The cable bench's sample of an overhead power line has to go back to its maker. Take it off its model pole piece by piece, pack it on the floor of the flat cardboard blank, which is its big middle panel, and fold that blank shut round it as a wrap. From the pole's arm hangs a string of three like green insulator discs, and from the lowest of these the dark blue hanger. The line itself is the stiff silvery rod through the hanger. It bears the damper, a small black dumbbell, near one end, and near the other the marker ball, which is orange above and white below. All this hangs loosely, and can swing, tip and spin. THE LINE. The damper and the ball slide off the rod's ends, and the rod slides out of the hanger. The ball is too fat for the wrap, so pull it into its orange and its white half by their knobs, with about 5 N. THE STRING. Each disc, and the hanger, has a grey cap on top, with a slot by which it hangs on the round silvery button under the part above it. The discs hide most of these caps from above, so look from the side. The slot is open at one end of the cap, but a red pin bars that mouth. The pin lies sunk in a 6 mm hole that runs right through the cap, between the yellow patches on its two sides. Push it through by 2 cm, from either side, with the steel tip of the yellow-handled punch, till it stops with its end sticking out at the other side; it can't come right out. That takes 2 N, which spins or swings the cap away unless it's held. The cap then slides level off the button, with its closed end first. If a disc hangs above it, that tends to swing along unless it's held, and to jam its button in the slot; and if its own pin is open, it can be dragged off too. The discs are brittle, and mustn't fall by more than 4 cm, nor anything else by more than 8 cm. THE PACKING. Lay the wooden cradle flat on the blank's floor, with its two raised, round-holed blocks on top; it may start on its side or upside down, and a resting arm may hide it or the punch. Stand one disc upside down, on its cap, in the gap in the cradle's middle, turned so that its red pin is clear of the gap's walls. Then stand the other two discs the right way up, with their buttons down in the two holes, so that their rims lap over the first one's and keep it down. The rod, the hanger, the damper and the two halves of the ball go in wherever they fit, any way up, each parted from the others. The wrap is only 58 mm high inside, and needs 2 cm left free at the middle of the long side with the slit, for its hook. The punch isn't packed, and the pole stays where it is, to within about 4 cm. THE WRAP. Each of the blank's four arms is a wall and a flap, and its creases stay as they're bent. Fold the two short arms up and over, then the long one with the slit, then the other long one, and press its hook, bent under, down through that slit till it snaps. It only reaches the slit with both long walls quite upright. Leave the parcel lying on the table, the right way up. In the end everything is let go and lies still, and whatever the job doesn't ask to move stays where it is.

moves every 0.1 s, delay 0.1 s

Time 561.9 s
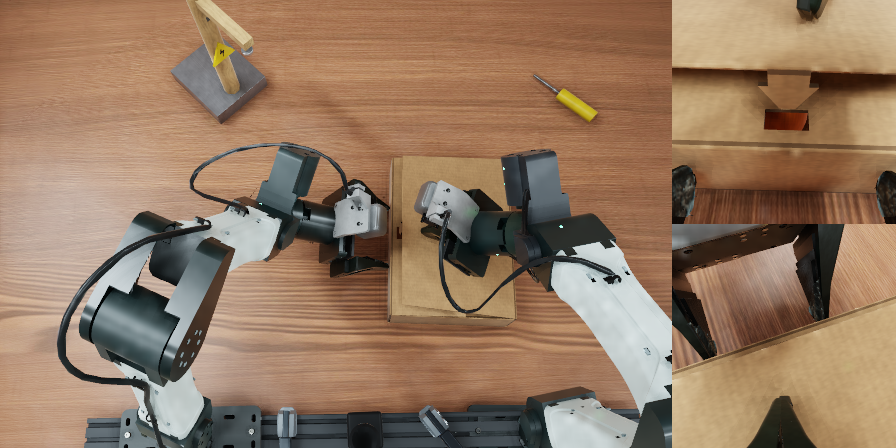C571 R519700316434571525535500594000 L510712317586551496496500400081

R498513500
R499508499
R499507499
R499508499
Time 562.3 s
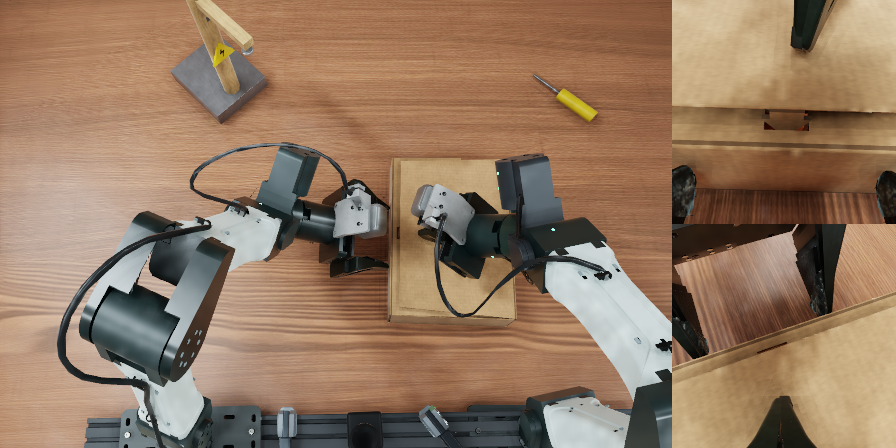C571 R519703316435571525536500593000 L510712317586551496496500400081

R499509499
R499511498
R500513497
R501514496497500498500
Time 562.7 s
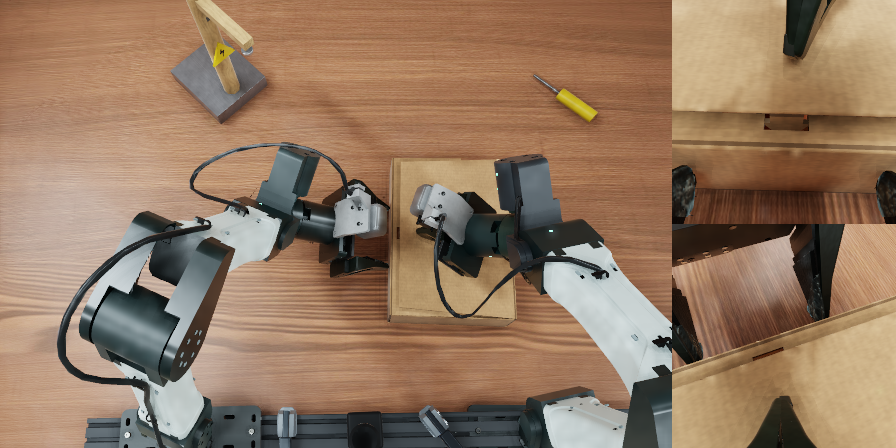C571 R518704317434570526536498593000 L510712317586551496496500400081

R501510496497500498500
R501510495497500498500
R501510495497500498500
R501509495497500498500
R501509495497500498500
R501509495497500498500
R501509495497500498500
R501509495497500499500
R501509495497500499500
R501509495497500498500
